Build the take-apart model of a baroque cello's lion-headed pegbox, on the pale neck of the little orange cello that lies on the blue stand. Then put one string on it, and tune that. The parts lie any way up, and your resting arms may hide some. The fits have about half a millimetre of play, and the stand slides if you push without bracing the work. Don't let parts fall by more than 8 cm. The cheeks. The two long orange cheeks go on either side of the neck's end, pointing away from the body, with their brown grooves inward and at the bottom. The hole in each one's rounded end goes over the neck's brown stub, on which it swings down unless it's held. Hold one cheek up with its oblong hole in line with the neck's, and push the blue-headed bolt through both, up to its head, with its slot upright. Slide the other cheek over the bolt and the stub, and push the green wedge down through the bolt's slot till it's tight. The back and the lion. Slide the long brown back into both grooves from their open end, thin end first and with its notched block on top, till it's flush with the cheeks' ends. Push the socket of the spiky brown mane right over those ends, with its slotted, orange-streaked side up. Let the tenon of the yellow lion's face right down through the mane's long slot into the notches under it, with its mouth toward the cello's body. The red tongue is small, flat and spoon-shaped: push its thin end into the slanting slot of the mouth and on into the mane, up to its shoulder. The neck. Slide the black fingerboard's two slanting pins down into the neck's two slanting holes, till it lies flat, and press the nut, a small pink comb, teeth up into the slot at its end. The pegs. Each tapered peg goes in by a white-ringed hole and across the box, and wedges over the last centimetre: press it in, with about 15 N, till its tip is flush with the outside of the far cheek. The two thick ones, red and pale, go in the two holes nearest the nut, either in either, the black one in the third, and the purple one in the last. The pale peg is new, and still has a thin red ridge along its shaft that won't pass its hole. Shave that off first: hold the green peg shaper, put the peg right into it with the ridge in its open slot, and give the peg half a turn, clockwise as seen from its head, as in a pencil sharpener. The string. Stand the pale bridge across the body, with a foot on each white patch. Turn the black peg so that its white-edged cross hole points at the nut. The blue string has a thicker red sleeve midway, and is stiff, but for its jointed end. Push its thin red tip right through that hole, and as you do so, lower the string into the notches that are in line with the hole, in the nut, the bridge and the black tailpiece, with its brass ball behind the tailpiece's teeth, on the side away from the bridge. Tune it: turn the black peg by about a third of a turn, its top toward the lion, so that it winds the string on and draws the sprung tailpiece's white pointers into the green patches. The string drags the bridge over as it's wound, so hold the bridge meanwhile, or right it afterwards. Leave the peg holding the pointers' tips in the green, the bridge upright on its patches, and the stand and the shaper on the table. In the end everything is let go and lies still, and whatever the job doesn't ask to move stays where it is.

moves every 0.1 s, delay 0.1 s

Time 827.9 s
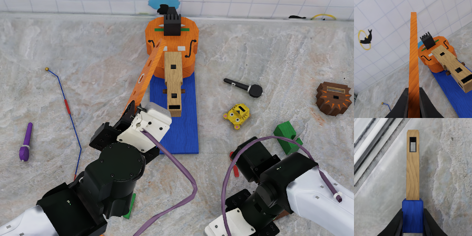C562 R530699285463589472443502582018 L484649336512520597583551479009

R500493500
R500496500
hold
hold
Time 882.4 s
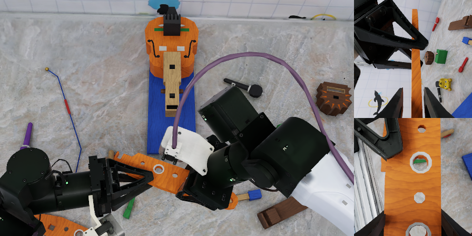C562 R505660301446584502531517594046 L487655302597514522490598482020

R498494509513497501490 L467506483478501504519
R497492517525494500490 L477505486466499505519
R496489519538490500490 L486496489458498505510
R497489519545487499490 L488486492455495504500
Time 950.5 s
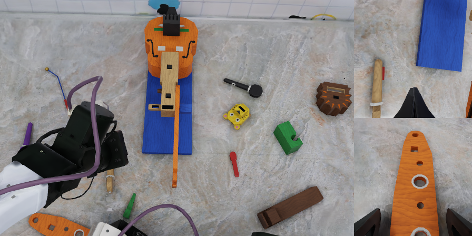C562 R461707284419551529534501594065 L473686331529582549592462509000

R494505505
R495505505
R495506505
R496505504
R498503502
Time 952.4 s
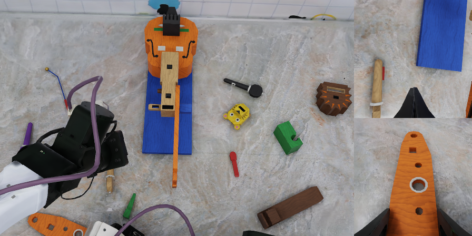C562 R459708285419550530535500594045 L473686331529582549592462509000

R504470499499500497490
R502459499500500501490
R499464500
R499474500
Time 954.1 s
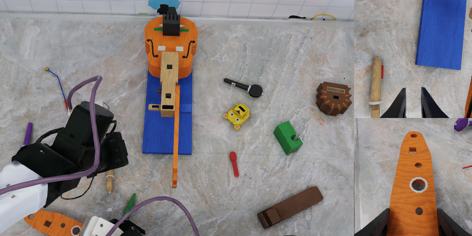C562 R463697284423556530534496594045 L473686329533583544591459510038

R544480487516492466490 L513457480465499471500
R544478488517491465490 L511446483464498468500
R548482491517492463490 L510444481462498467500
R550485495517492462490 L512446481462498467500
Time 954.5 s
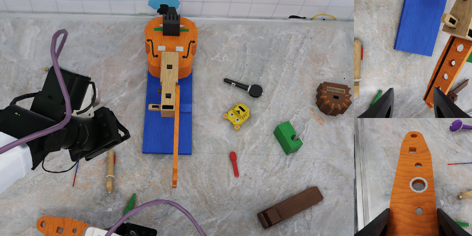C562 R470683280435568534523475594045 L475671332555580524575440526038

R550485497518492462490 L515446482462497466500
R548483500518492462490 L522449484463497466500
R546481501519492463490 L527451488465497467500
R544480505519492463490 L532460489469498471500
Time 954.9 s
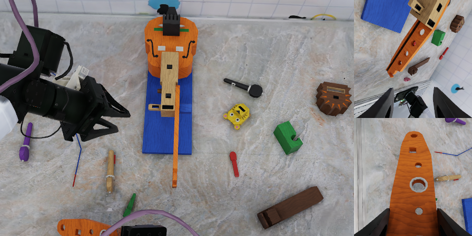C562 R479673279452578541506456590045 L479657333577564506554430547038

R543481507519492463490 L534467490473499475500
R541483511519492462490 L530476490479500481500
R539488513520492461490 L527480492484500485500
R536494515520492459490 L521484493491501490500
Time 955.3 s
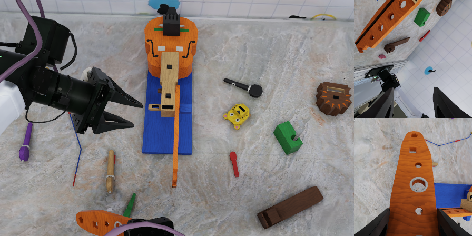C562 R486660281467579552488442581045 L486653332587550497540433563038

R534495517520492458490 L513489493494502494500
R532494521520492459490 L508492494495502496500
R530491525520492460490 L506493494496502496500
R528491527520492460490 L506493494496502496500
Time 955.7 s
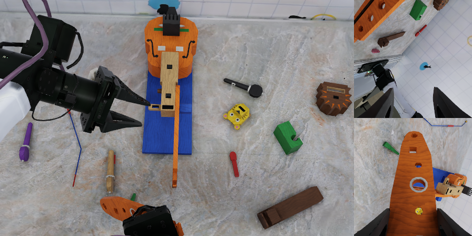C562 R493654286486575564462436567045 L488652332588548497539434564038

R524491530520492460490 L506493494496502496500
R521492532521492460490 L506493494496502497500
R520493536521493459490 L506493494496502497500
R517493540522493459490 L505494494497502497500
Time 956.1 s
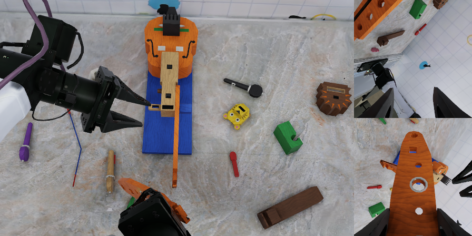C562 R496649294499565576440439551045 L489651331589546495538434565038

R513492542522493460490 L503495495497501498500
R510492544522493461490 L501496497
R505492545522493462490 L500498498
R503497546521494463490 L500499498
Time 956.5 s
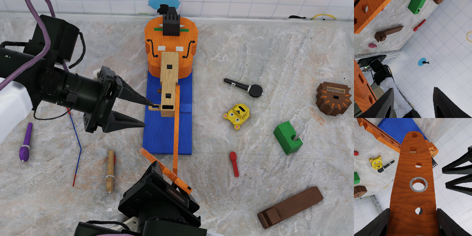C562 R499644306509548587421450536045 L490650331590544494537434565038

R502503546520496463490 L500501498
R506510538515498469490
R508511529510500475490
R507509517507501483490
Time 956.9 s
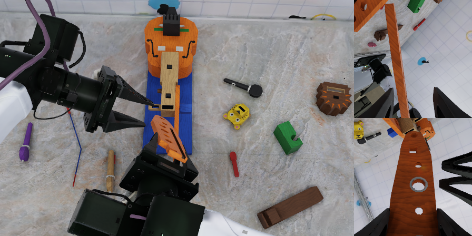C562 R500646317516536592410466528045 L490650331589544494537434565038

R506504509505501488490
R506504505504501491490
R507505504503502491490
R508505503503502492490
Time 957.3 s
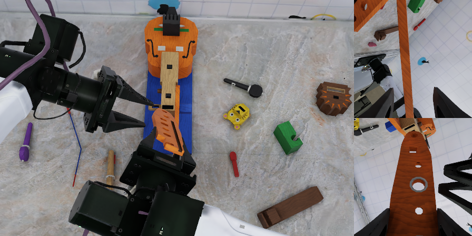C562 R499646318515534593409469527045 L490650331589544494537434565038

R509505503503503492490
R508505502502502493490
R506503502502502495490
R503503501501501497490
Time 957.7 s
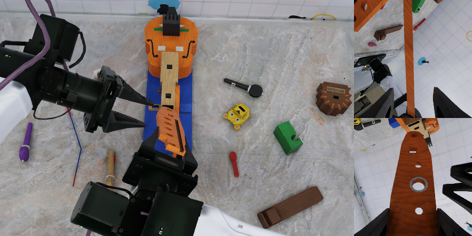C562 R501647318519531593408472527045 L490650331589544494537434565038

R501502500
R500502500
R500503500
R499503500
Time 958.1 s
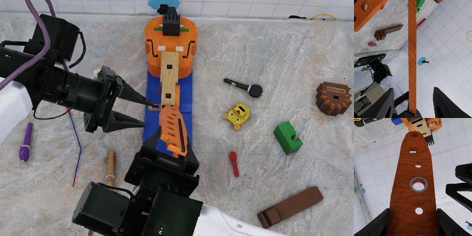C562 R502647319519530594408473528045 L490650331589544494537434565038

R499502500
hold
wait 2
L510505503502498500500
L521508506503497499500
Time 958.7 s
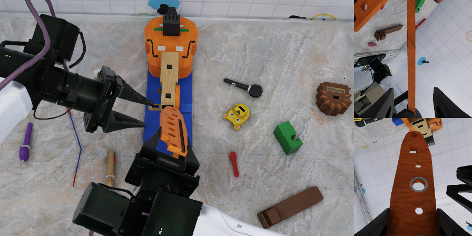C562 R502647319519530593408473528045 L491651330589545493537436567038

L525511504503498499500
L524506504505498499500
L517502505505498499500
L513502503505499499500
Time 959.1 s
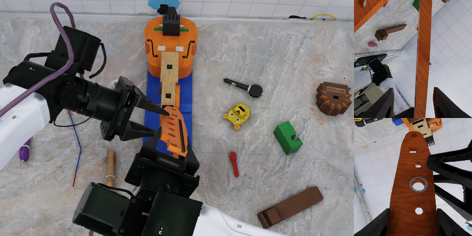C562 R502647319519530593408473528045 L498656328589545491538438568038

L508498504505499499500
L504497505505499499500
L501496506505499499500
L501496505505499499500
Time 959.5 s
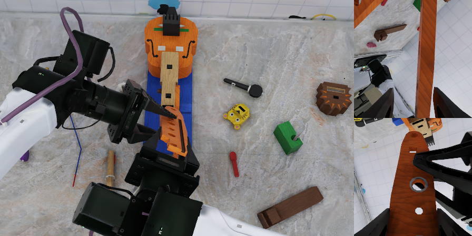C562 R502647319519530593408473528045 L500656328589545491538438568038

L501496505505499499500
L500496505505499499500
L500496504505499499500
L500497502503499499500
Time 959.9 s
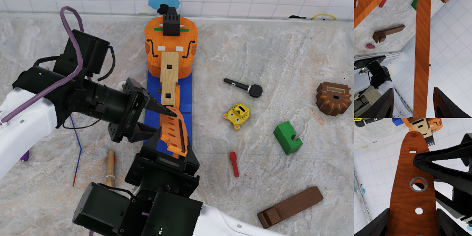C562 R502647319519530593408473528045 L500656329589545493538436567038

L500496501
L499495500
L499495499
L499496499
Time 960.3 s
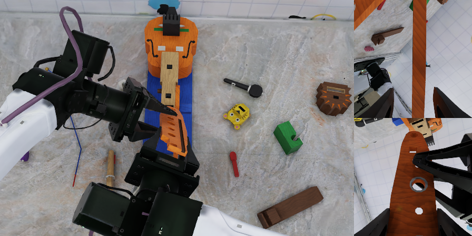C562 R502647319519530593408473528045 L500656330589545494537435566038

hold
hold
hold
L500501500500500500462
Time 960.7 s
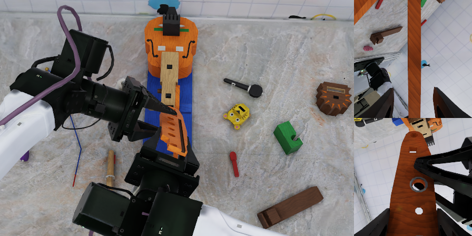C562 R502647319519530593408473528045 L500655329589544494537434566038

L500502500500500500462
L500501500500500500484
L500501500500500500492
L500501500500501500492
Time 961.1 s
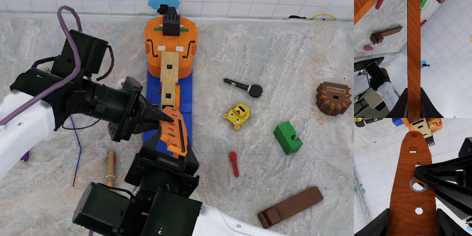C562 R502647319519530593408474528045 L500655329589544494537434566009

L500501500500501500492
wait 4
R500500500500500500514 L499501501
R500500500500500500511 L498500502500500500492
R500500500500500500510
hold
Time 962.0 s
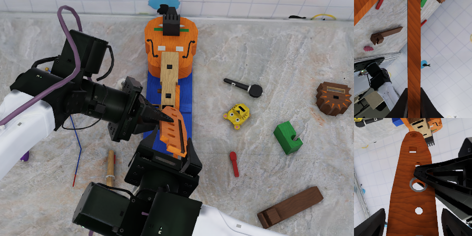C562 R502647319519530593408474528056 L500655329589544494537434565009

R504497485499501498500
R508494470499502497500
R499494461497501499500
R491497456495498501500
